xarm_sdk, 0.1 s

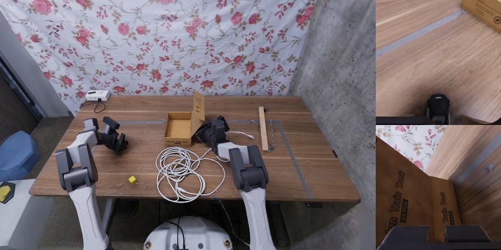R 608 -21 62, 81 49 -31, -7 -45 -89, 0. L 551 367 13, 62 -45 -64, -59 -81 0, 71. Camera -100 -29 837, 70 3 -71, 3 -100 -2
right.set_servo_cartesian([608.1, -21.5, 61.6, -109.3, -19.1, -52.4])
right.set_gripper_position(2)
left.set_servo_cartesian([551.4, 366.9, 13.0, 179.9, -50.3, -36.0])
left.set_gripper_position(816)

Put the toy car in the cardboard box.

right.set_gripper_position(16)
left.set_servo_cartesian([554.3, 365.5, 13.8, 180.2, -49.9, -35.7])
left.set_gripper_position(817)
